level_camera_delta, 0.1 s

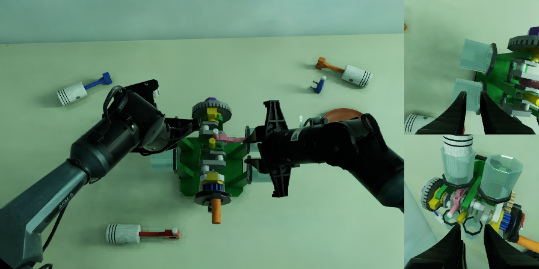R 87 648 283, -48 82 30, 7 38 -92, 30. L -88 674 315, 5 96 28, 97 -11 22, 19. Camera 855, -1 90 44, 100 1 0

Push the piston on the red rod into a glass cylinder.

R472480477507492511499 L461510485491490494499
